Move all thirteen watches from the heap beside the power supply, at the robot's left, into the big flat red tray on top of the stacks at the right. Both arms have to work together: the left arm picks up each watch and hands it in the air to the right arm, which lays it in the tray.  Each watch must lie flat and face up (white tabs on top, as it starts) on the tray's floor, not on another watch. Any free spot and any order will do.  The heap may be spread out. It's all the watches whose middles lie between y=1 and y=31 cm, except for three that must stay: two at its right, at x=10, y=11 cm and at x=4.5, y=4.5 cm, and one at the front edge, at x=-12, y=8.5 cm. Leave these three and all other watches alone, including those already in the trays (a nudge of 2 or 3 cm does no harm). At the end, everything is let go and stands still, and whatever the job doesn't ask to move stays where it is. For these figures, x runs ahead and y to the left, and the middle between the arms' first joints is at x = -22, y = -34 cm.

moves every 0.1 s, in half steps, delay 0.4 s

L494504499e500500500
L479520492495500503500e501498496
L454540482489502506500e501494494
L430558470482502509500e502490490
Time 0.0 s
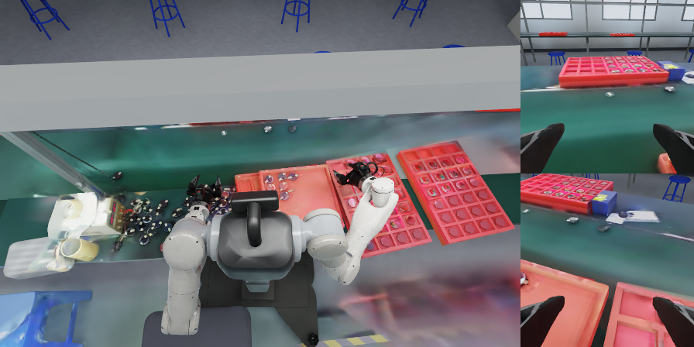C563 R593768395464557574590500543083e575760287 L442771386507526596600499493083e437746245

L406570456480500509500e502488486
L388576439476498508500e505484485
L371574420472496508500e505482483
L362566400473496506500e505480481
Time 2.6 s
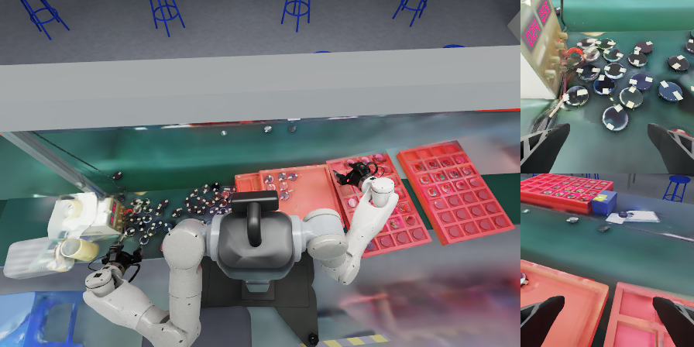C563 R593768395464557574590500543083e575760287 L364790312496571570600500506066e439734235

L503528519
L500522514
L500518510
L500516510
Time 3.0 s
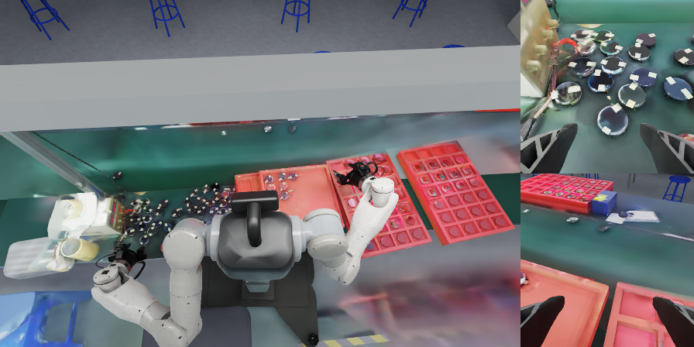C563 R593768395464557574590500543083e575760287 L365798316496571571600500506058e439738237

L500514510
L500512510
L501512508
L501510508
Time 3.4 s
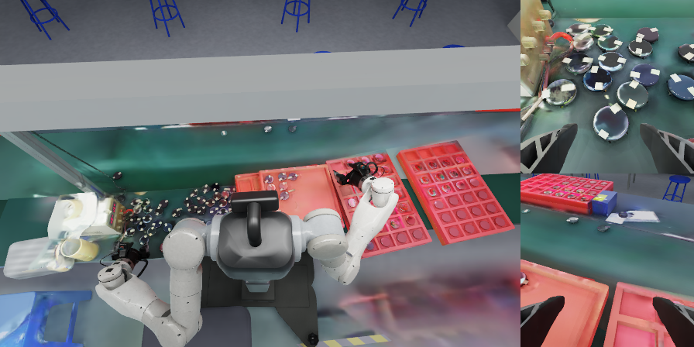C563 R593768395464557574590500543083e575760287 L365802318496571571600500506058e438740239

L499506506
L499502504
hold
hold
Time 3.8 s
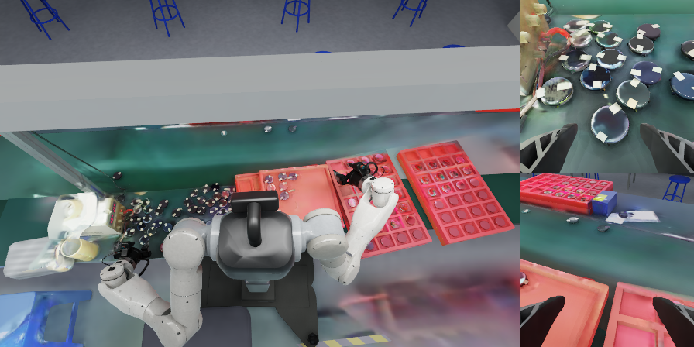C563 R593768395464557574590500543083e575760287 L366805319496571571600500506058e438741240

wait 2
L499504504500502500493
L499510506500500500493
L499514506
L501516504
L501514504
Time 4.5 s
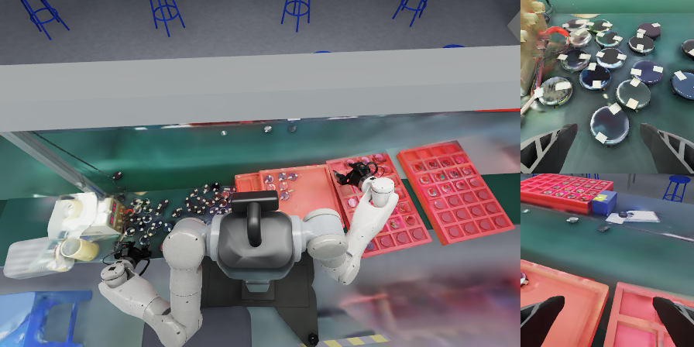C563 R593768395464557574590500543083e575760287 L366805320496571571600500506057e438741240

L501514504
L499514506
L499514506
L499514506
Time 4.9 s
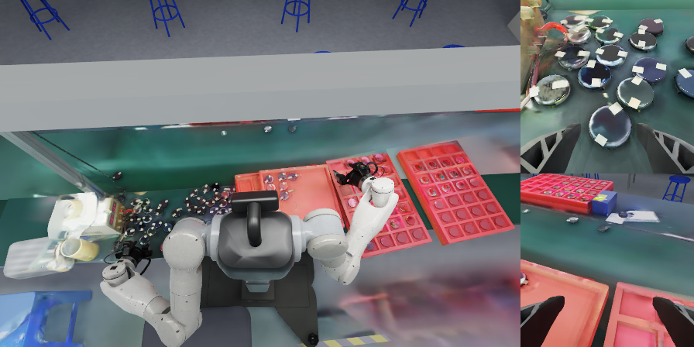C563 R593768395464557574590500543083e575760287 L366808321496571571600500506052e437742241

L500510502
L500506500
L500504500
L500506500
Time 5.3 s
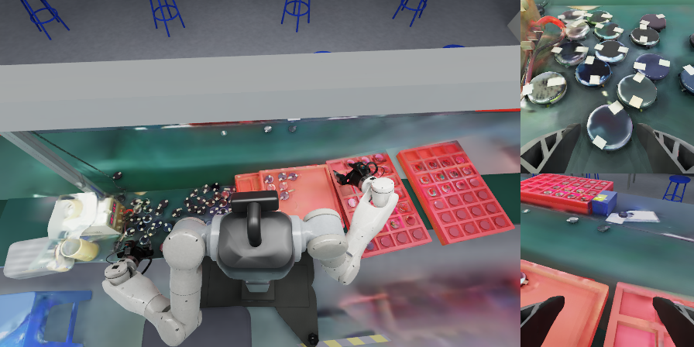C563 R593768395464557574590500543083e575760287 L366811322496571571600500506052e437743242

L500506500
L500506500
L500504502
L500504502
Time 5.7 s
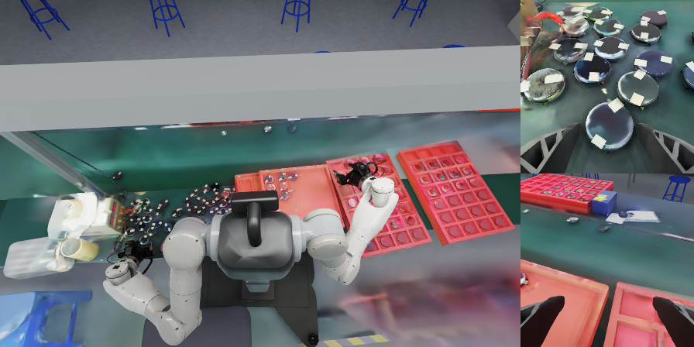C563 R593768395464557574590500543083e575760287 L366812322496571571600500506052e437744243

L500500500
L500500500
hold
hold
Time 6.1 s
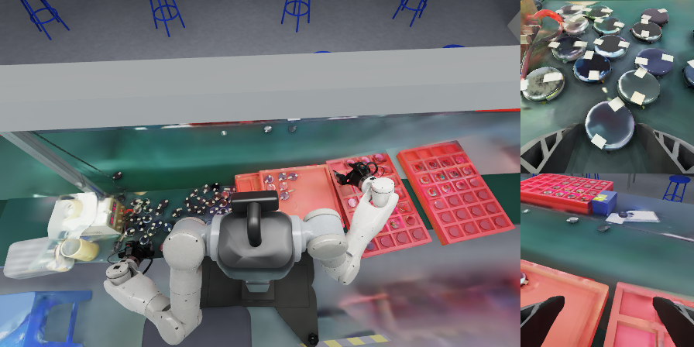C563 R593768395464557574590500543083e575760287 L365813322496570571600500506052e437744243

L500498500500500500460
L500496500500500500460
L500496500500500500461
L500498500500500500461
L500498500500500500461
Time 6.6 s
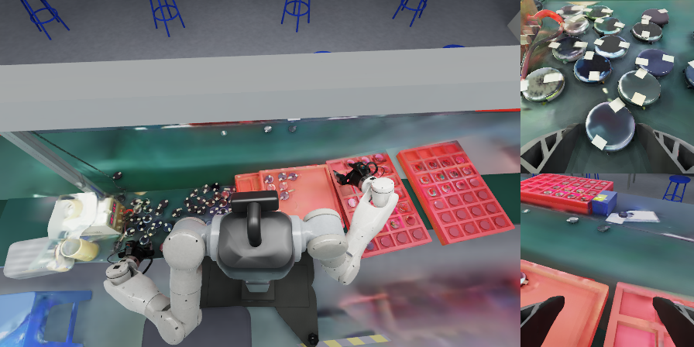C563 R593768395464557574590500543083e575760287 L365813322496570571600500506039e437744243

hold
L500486500
L500476498
L499452494
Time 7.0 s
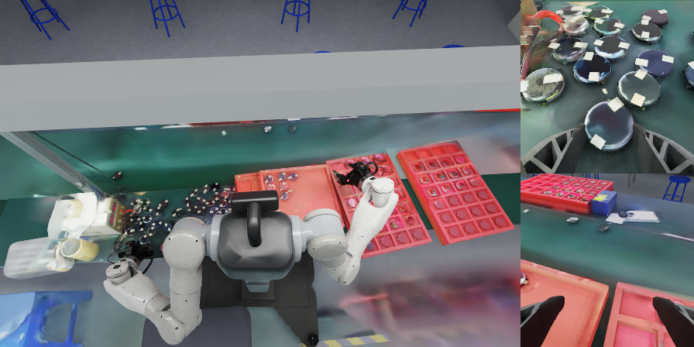C563 R593768395464557574590500543083e575760287 L365813322496570571600500506039e437744243

L502436488
L517424507504508503490
L534422526505516505490
L553424547507526505490
L565428557507530505490
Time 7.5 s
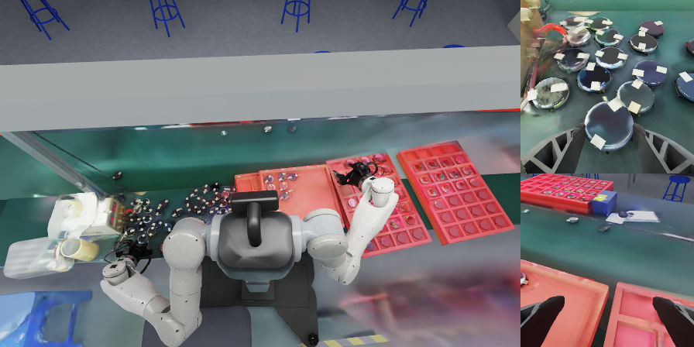C563 R593768395464557574590500543083e575760287 L365804321496571571600499506039e437741241

L570428564507532507490
L570430564509534508490
L570430564509534508490
L570430564507532505490
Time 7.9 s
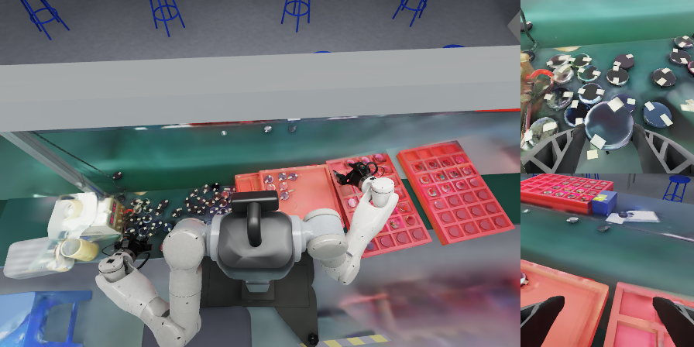C563 R593768395464557574590500543083e575760287 L373791328504568573600502493039e438738238

L572430565507532505490
L572430567509534508490
L572430567511534508490
L570430564509532506490
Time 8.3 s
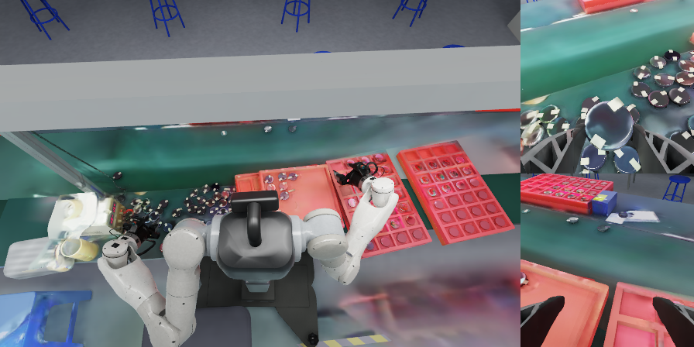C563 R593768395464557574590500543083e575760287 L389774342520564574594508468039e432737238

L571430562509532506490
L573428563509532506490
L575430563509532506490e415486551
L573430561509534508490e411478560
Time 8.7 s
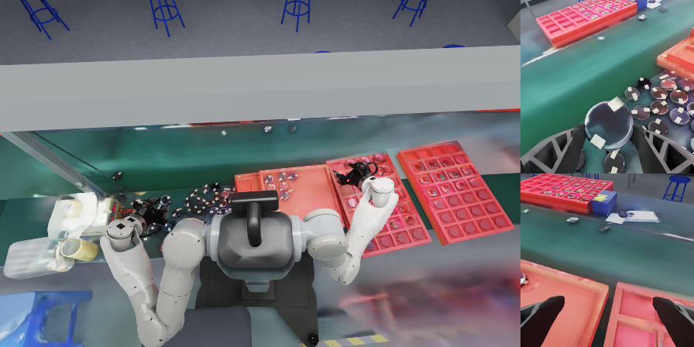C563 R593768395464557574590500543083e575760287 L404760355534561572584515448039e421736243

L572432556509532508490
L574430557509532506490
L576432553509532506490
L575432551509532506490
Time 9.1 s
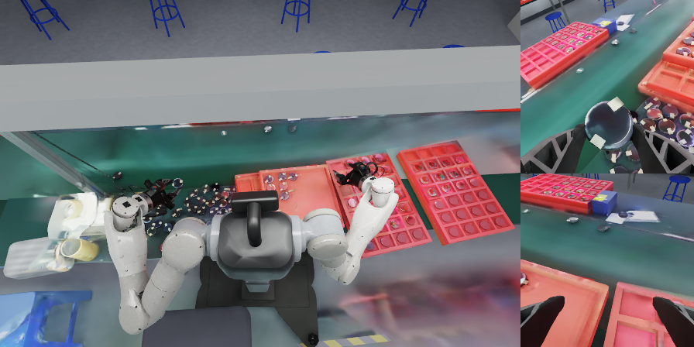C563 R593768395464557574590500543083e575760287 L417748367546558567571521433039e407735252

L566440543509530508490
L557448536509530508490
L545462524506522503490
L531474519504512503490
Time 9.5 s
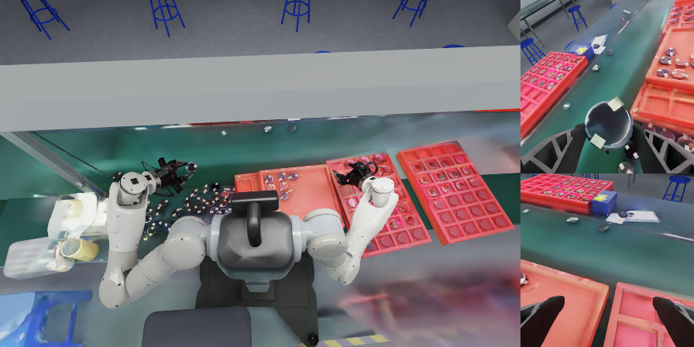C563 R593768395464557574590500543083e575760287 L433733378559557558552528419039e391729268

L520484511
L511490506
L506496503
hold
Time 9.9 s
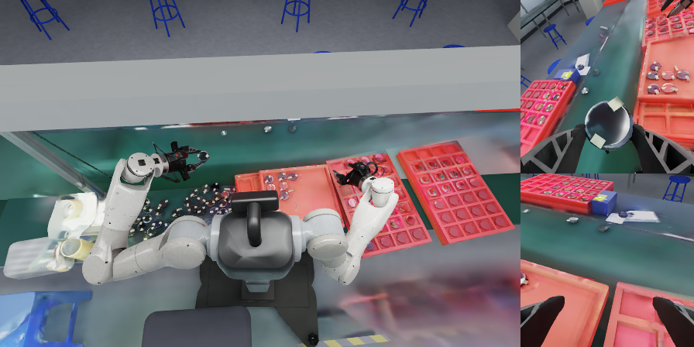C563 R593768395464557574590500543083e575760287 L445723384567556548534534412039e381718282

hold
hold
R495498503e500500502
R481492515504496503500e500502510
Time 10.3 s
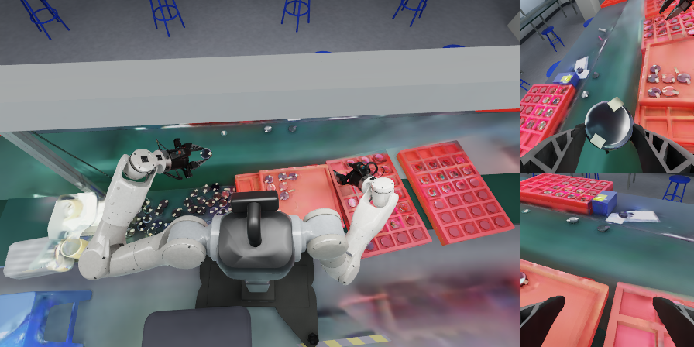C563 R593768395464557574590500543083e575760287 L447722385567557548534535412039e380715284

R460480532507490505500e498504522
R438470546511486508500e498506534
R417458559515482509500e499506544
R400448567516476511500e497506554
R383434570518472511500e497504564
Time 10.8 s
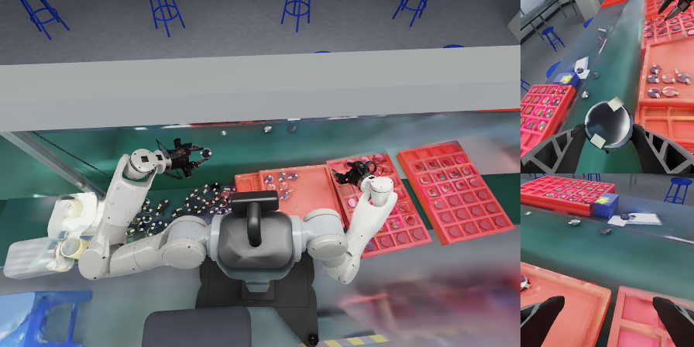C563 R590767397462555574589501545083e575760289 L447722385567557548534535412039e380715285

R367420569520470511500e496500572
R352408563522466512500e495496578
R342398551523462510500e496490585
R333390539523460508500e495484590
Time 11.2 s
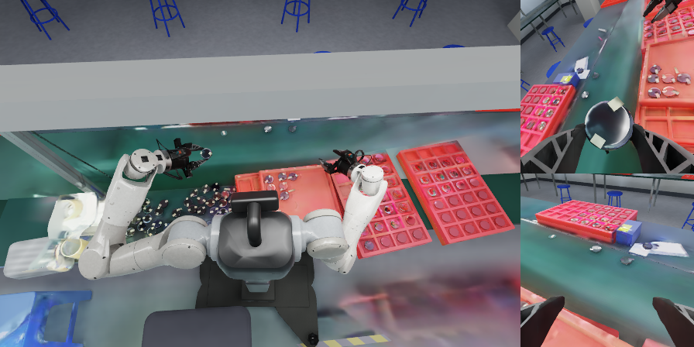C563 R569756410446542572580501559083e574761300 L447722385567557548534535412039e380715285

R328386522523458506500e495476592
R325388503524456502500e494470594
R324392485522456500500e494460594
R327400467521456495500e495452592
